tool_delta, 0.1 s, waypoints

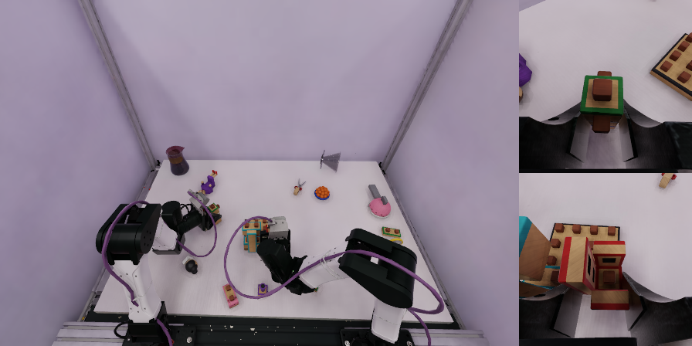R 41 766 426, -9 31 95, 100 0 9, 47. L -176 774 541, 71 17 68, 69 -1 -72, 31. Camera 825, 0 71 70, 100 1 0

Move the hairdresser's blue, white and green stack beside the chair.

R491506501498497498454 L515504499501501500469
